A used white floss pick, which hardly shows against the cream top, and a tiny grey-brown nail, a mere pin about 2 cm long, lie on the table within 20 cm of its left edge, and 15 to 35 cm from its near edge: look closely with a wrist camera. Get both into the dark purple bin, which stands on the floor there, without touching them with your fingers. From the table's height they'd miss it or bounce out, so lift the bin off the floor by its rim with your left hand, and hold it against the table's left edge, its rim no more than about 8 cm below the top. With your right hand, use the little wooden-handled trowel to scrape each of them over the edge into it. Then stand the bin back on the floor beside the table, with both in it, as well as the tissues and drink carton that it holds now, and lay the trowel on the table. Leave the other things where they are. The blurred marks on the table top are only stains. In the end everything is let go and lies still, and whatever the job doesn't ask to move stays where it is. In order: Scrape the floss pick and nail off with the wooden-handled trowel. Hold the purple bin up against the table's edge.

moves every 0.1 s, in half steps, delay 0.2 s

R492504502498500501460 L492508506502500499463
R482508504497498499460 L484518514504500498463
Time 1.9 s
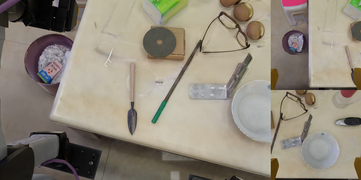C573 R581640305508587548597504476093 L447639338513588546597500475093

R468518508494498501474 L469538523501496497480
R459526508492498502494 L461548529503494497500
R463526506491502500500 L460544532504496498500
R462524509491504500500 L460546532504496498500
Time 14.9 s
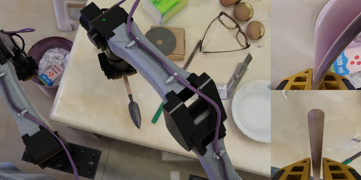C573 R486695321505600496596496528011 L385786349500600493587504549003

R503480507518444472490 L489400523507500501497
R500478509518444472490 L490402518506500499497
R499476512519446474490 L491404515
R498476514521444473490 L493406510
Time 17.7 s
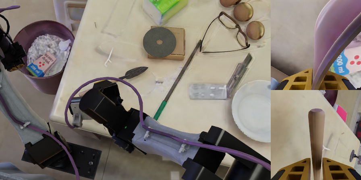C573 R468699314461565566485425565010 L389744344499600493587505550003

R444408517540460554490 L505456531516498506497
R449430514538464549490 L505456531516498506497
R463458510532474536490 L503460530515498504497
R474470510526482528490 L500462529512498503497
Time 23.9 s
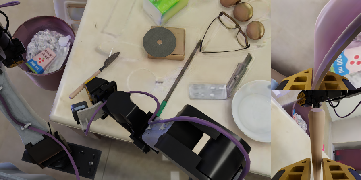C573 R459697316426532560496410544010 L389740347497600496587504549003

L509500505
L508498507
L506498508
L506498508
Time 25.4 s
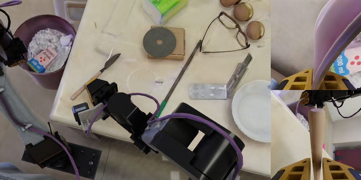C573 R459700316426531560497410543010 L391739346497600497587504550003

R455552512491502495490 L516504510
R441568516483502488490 L516504506
R431570518480500485490 L516504506
R427572518478500481490 L516504506
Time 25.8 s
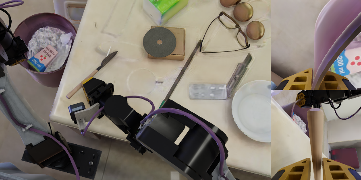C573 R454701318427526563501408538011 L391739347495600500586504551003

R427576518476500482490 L516504506
R426578516478500481490 L515504504
R426580516477500480490 L515504504
R425582515477500480490 L515504504
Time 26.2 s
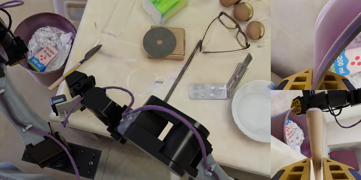C573 R441702324426524563502407538011 L392739348495600500586505551003

R427584514476500480490 L516502501
R429586513477500478490 L516502501
R429586513477500478490 L516502501
R429586513476500476490 L516504501
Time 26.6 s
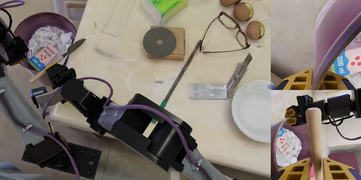C573 R427702330426524563502407537011 L392739348494600501586505551003

R436566510475500474490 L516504501
R442546509475500474490 L516504501
R462524504481500478490 L515504500
R479480507491498489490 L517504499
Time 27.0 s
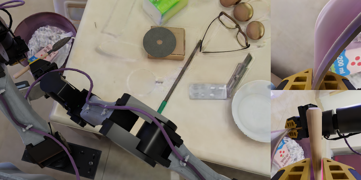C573 R415706334427530561498409542011 L392739348494600501586505551003

R497462508494496492490 L517502499
R501438511497494497490 L514502498
R493418510501492502490 L516502497499502494497
R512386517506490508490 L513504499499502494497
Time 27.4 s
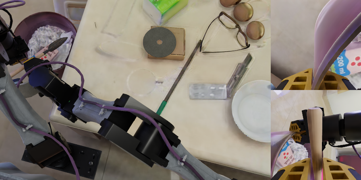C573 R412708335429538559492412547011 L392739348493600502586505551003

R529358520511488515490 L507504501497502495497
R544344519515484517490 L503506503497502493497
R533368514514486516490 L503506503497502493497
R541400508513484514490 L499508503494504492497
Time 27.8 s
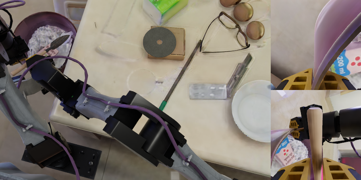C573 R416702336427539556491413549011 L392739348493600502586505551003

R554430497511480510490 L496510500491504491497
R571446492510476507490 L490514498489506490497
R551434501510480508490 L489520494489506490497
R549420506514482511490 L482526499488504492497
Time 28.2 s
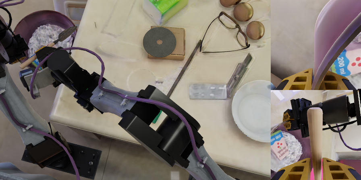C573 R426697338424538553490413548011 L392737349495600501586504551003

R549414502515480513490 L475528503489502494497
R565424497514478511490 L469526510491500495497
R553430500513480509490 L468524508493500499497
R555436501513480509490 L478522523494498501497
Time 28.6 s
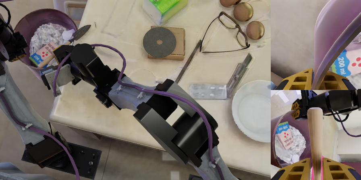C573 R437696339421539548487414549011 L392738351499600499587502549003

R555442495513476509490 L489522534494496501497
R555446490513474509490 L494524540494494501497
R539462493513478509490 L500524542494492501497
R517472494516482510490 L498526534494490501497
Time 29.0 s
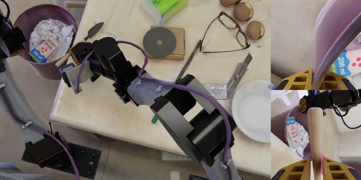C573 R449696340418539543485414549011 L392737356499600499588501548003

R501480488515482509490 L495528527492490502497
R496484491512486508490 L490528516492490502497
R494496492509488505490 L492526510494492501497
R497508495508492503490 L492526506496494502497
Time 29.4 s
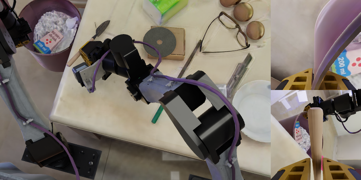C573 R454696340415535540485412546011 L395737364499600499588501548003

R497518495505492502490 L491526504497494503497
R500518496504494498490 L490522507500494504497
R500512496502494499490 L491516509503496505497
R499502498504494500490 L491516509503498505497
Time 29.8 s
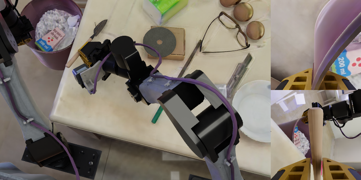C573 R453696340414532539486411544011 L396737365499600499587501549003

R499502498504494500490 L490518502499498503497
L491520495496500502497
R501504497 L491520495
R501506497 L491518495
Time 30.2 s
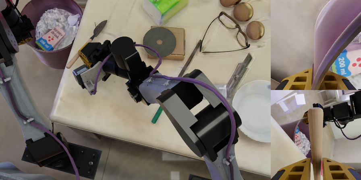C573 R453697340413532539486411543011 L396737366498600500587501550003

R501506497 L491520495
R501506497 L491520495
R501506497 L491518495
R501506497 L491520495
R501506497 L491518495
R499504498 L491518495
L491520495
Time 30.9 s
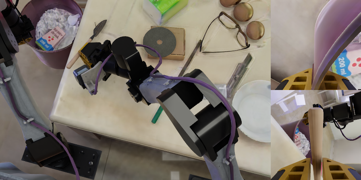C573 R453697340413532538486410542010 L396737366498600500587501550003

L491518495
L491518495
L491518495
L491518495
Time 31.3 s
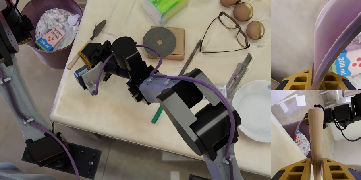C573 R453697339413532537485410542010 L396737366498600500587502550003

R497498503 L496518495
R493498508503502503490 L500516496499498503497
R488506512 L507516497
R482510517504502505490 L513516499502496504497
R474516521504504505490 L514512498
R465514525503508505490 L516508497
R452530520495508498490 L515502500
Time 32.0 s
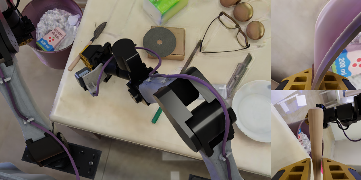C573 R453701339413532537485410542010 L396738365498600500586502551003

R440544514486510493490 L515498500500506500497
R423546509481510491490 L515496500499506498497
R417548505480510489490 L515496500499506498497
R416548503477510489490 L517496499499506498497
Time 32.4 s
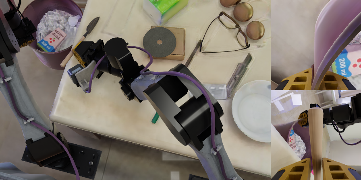C573 R446702344412527539487408536011 L397740365496600501585503553003

R418548503476510487490 L517496499499506498497
R422534503475510485490 L517496499499506498497
R427522503475508483490 L517496499499506498497
R452510505480510485490 L517496499497506499497
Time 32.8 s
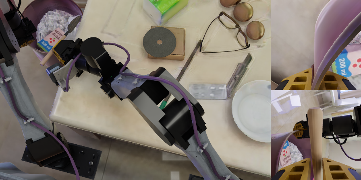C573 R431703345412528538487408537011 L397740365496600501585503553003

R476472511488508492490 L517496499497506499497
R496448515491506495490 L517496499499506498497
R499424518495502498490 L516496497498506496497
R499406522 L518496496498506496497
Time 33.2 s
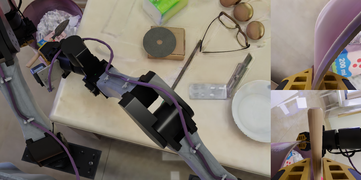C573 R422704343413534535482411543011 L397740365495600501585504553003

R525390521505508497490 L516494497498506496497
R551382516509512491490 L516494497498506496497
R558384511511514491490 L516494497498506496497
R571408496514518483490 L511498495496508495497
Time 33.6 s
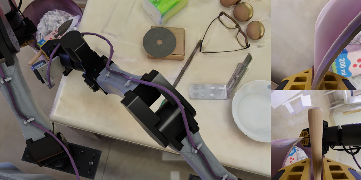C573 R424702345415539535479414546011 L397740365495600501585504553003

R579442481515522475490 L507502492493508494497
R588472466512524468490 L503506492490510493497
R589480464508526465490 L500504491490510493497
R589472464508526465490 L498506490490510492497
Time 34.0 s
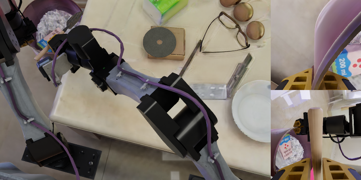C573 R434693343420543541475413542011 L397740365495600501585504553003

R588468462506526466490 L494510487490508492497
R561464470506520475490 L495512485490508492497
R560470463499520474490 L493516485490506492497
R565478455492522473490 L492518486490504492497
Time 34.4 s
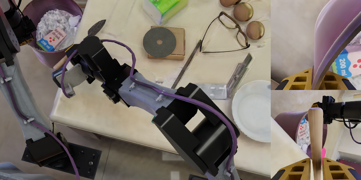C573 R447694337432554549466417544011 L396739366495600500586504551003

R574486446487524471490 L492518486490504492497
R580478439485528467490 L491516489493502494497
R583474437484532465490 L490514492496502495497
R578478444485530467490 L490512493497502495497
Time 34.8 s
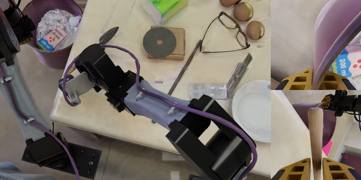C573 R454694332441563551460422548010 L396738366495600499586504550003

R577474447485530467490 L490512493497502495497
R575474452486530469490 L490512492497502495497
R569470455487530471490 L490512492497502495497
R557458465492526477490 L490512492497502495497
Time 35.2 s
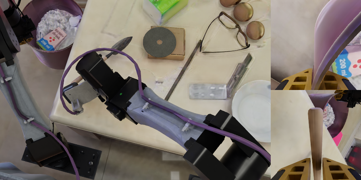C573 R463693323456574551454433559010 L396738366495600499586504550003

R541446475497522484490 L490512492497502495497
R533440480501518488490 L490512492497502495497
R526440484503514492490 L490512493
R517448490505510496490 L492512493
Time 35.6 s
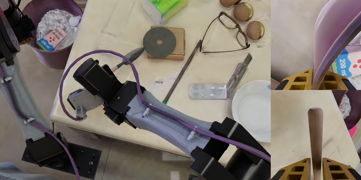C573 R468694318469582548452443567010 L396738366496600500587504550003

R509456496506506499490 L493510494
R504462500507504501490 L492508497
R501466502508502503490 L492508497
R498470501508502503490 L492508497
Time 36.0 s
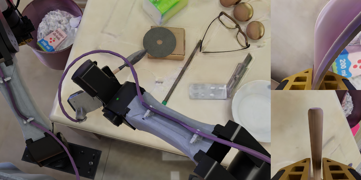C573 R469693317472583547452445568010 L396739366498600500587502549003

R498470501508502503490 L494508496
R498470501507502501490 L492508497
R502472499505502502490 L493506494
R502472499505502502490 L493506494
R502472499505502502490 L493506494
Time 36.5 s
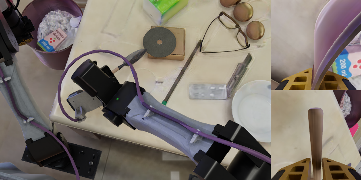C573 R469692317471583548452444568010 L396739366498600500587502549003

R502472499506502499490 L493506494
R502474499506502499490 L493506494
R502472499506502499490 L493506494
R502472499505502502490 L494504496
R502474499 L494504496
R502474499 L494500501
R504474498506502499490 L494498501
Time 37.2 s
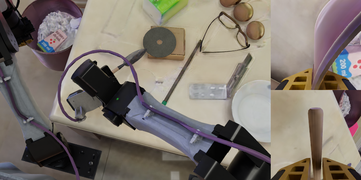C573 R469692317471583548453444568010 L396740365499600499587502549003

R504474498506502499490 L494498501
R504474498506502499490 L495498503
R504474498 L495498503
R503474497 L495498503
R503474497 L494498501
R504474498 L494498501
R504474498 L495498503
R504474498 L495498503
R514484492496508495490 L483502501497498503497
R521494484486514489490 L472506502496500502497
R531506472474520481490 L450516506
R540516466464524475490 L432522509496500502497
